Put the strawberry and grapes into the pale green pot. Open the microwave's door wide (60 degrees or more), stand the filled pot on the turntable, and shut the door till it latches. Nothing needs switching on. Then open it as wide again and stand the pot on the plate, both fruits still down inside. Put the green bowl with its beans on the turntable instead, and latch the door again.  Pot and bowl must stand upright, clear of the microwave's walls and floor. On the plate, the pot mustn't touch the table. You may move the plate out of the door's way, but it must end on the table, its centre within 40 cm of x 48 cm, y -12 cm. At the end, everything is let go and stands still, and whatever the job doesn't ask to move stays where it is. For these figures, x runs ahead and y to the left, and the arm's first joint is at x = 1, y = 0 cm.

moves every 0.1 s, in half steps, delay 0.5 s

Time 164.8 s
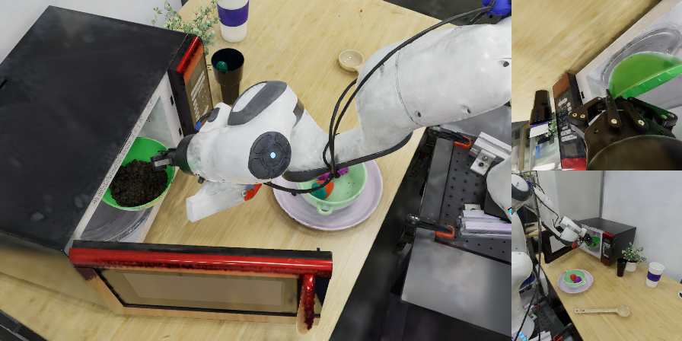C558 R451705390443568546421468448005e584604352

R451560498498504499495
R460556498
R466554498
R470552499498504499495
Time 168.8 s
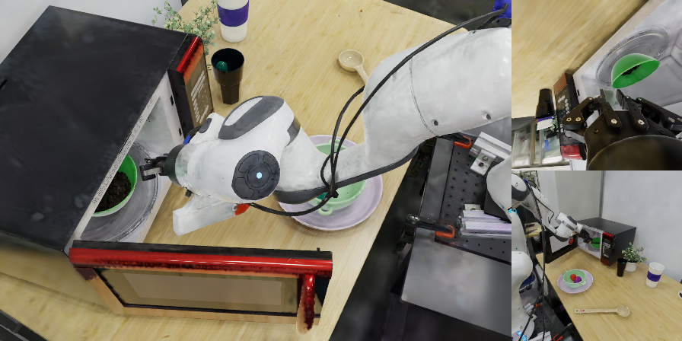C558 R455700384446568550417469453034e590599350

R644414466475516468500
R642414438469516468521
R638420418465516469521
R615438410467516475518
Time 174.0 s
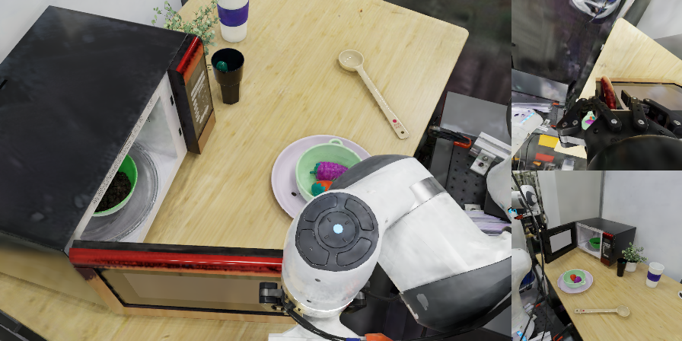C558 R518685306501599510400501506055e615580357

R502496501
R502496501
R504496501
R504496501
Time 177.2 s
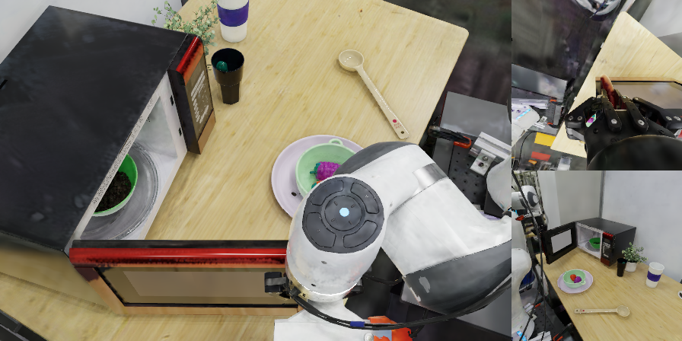C558 R519684314500599511400500499024e617577362

R487500586499470502490
R481502596499466502490
R484500576499472502490
R480500577497472503490
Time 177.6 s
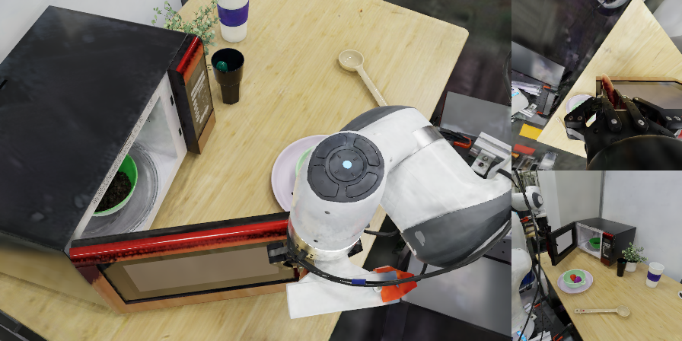C558 R520684327499599511401501484024e619575370

R475500581499470502490
R471502590499468502490
R474500571499474502490
R470500572499472502490
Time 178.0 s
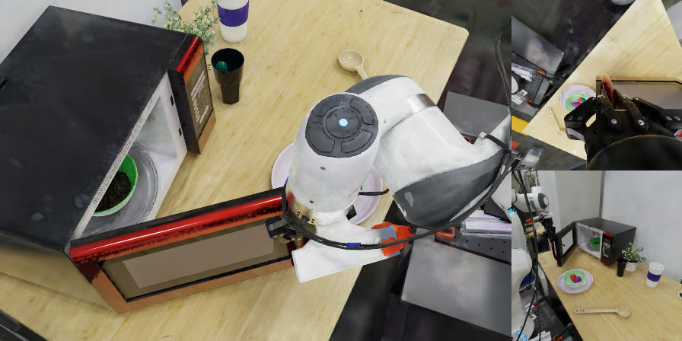C558 R518685339498599511404501471024e621573377

R465500576499472502490
R459502586499466502490
R466500565499474502490
R461500564498474501490
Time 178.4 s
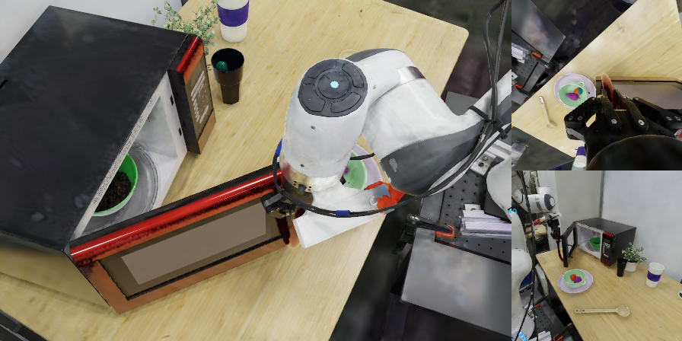C558 R516685349497599510408501460024e622573381

R455500566500472500490
R448502577500468500490
R458500561499474498490
R452500561501472498490
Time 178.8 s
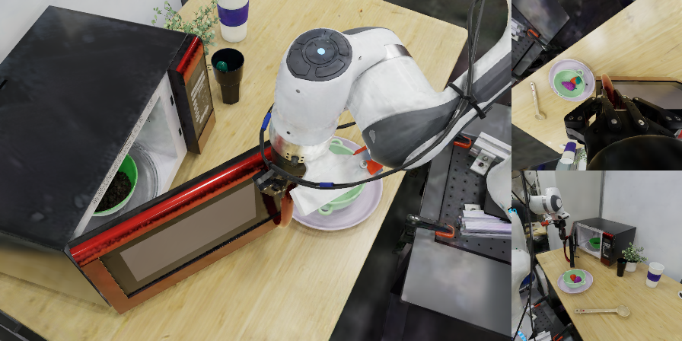C558 R512685360495599509415500448024e621572383

R445500565501470498490
R435502574501466498490
R447500558503472497490
R440500558503472497490
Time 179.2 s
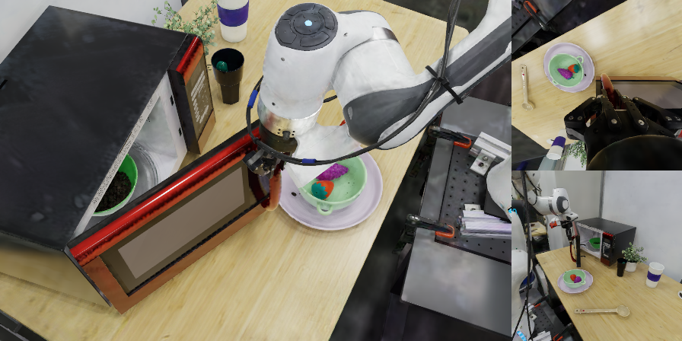C558 R507686370492599508422499437024e620573383

R433502560503470497490
R423502570503464497490e432532471
R435500555503472497490e442528480
R430502553503470497490
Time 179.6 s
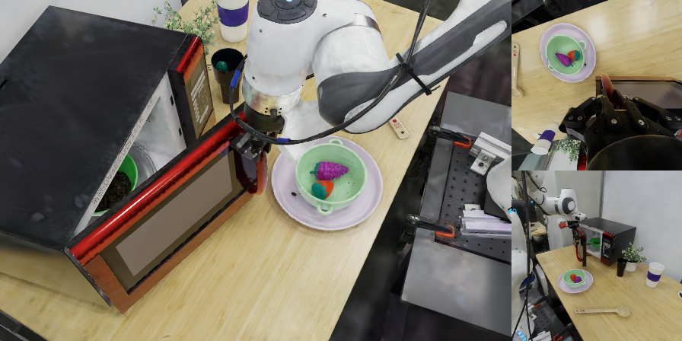C558 R501686378491599506431498428024e616574381

R426502552503470497490
R422502553503468495490
R439500540503476495490
R442500535503478495490
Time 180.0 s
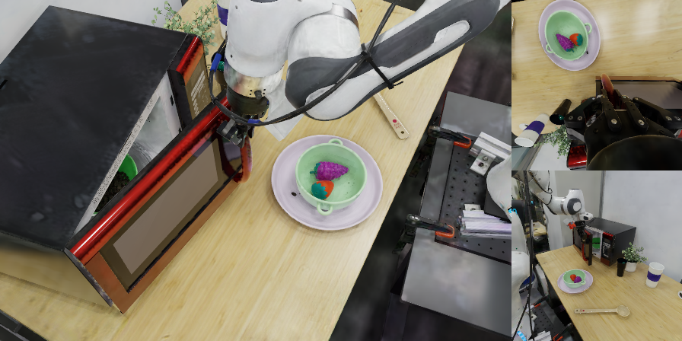C558 R492686388490599505443498418024e610577377

R447500531503478495490
R448500529501480496490
R446500529501480498490
R450500528502484499490
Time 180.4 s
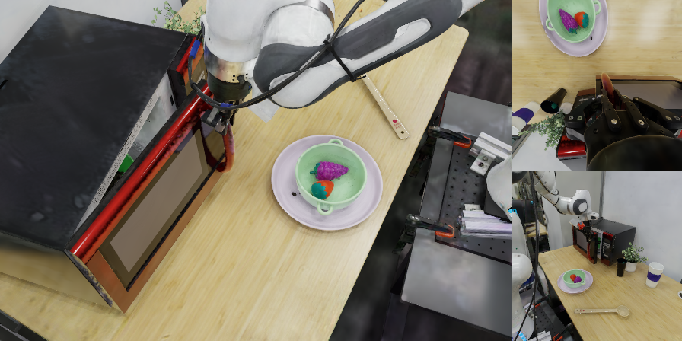C558 R483687395489599504453498412024e603580375

R449500526502484499490
R451500525502484499490
R451500524502486499490
R455500522502486499490
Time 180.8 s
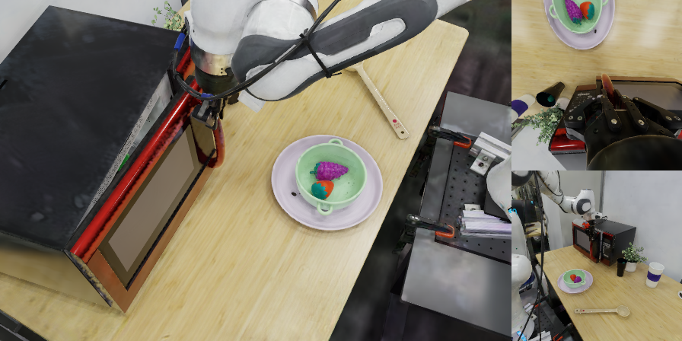C558 R480687397491600503459499409024e598583375

R462500518502490499490
R469500514501492498490
R474500510499492496490
R483500507497494497490
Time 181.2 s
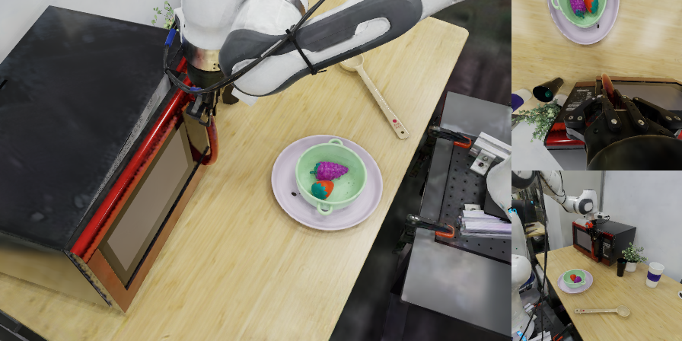C558 R476687399490599503464499407024e595585375

R489500504497496497490
R489500504497496497490
R489500504497496497490
R489500504497496497490
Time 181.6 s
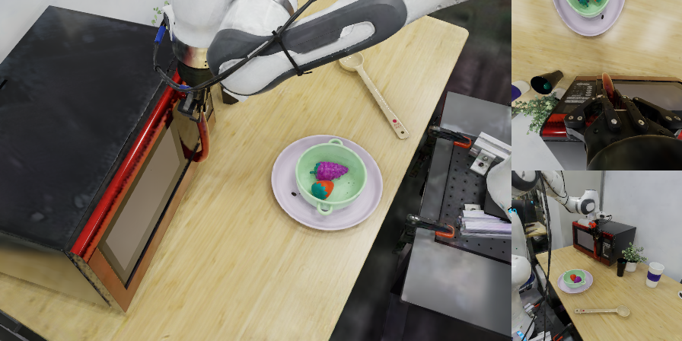C558 R472687402489599505467501405024e592587374

R489500504497496497490
R489500504
R489500504
R489500504
R489500504
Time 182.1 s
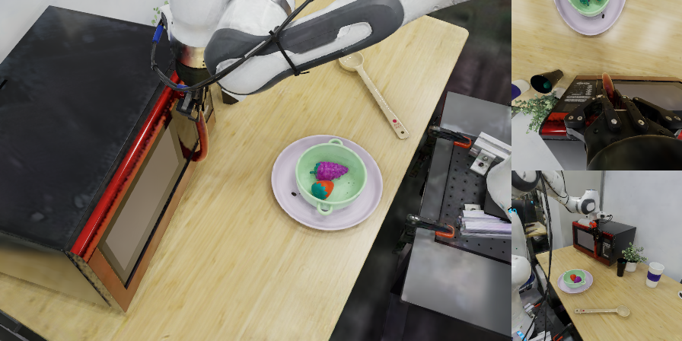C558 R472687402489599504468501405024e592588374

R489500504
R489500504
R489500504
R489500504503498503531
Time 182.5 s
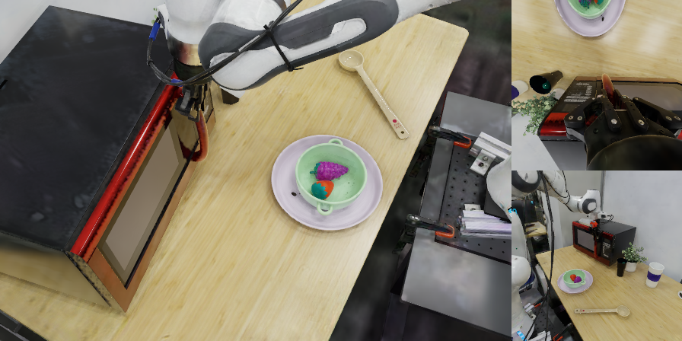C558 R472687402492600502469500405024e591589375

R490500503503498503531
R490500503503498503531
R499504498501500502523
R513504494500500500514
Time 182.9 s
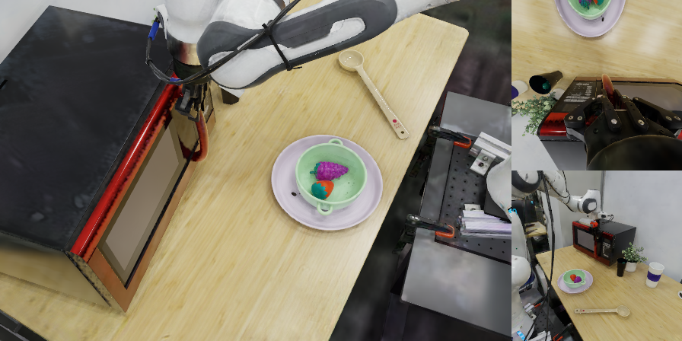C558 R472687402492600502469500405024e590589375

R522500489500502500506
R541484483
R562470477
R589442469
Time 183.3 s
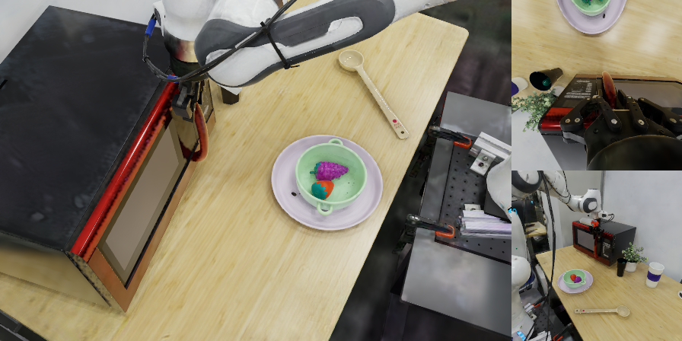C558 R470686402490599503470500405049e590589375

R611420460
R624404455
R632402453495504497500
R621424459493504496500
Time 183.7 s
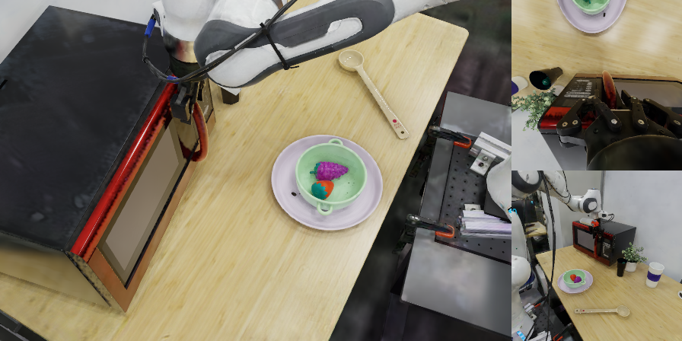C558 R470685402490599504471501404055e592588375

R605448466492502494500
R582482475494502494500
R564504483496504495500
R550516487498504494500
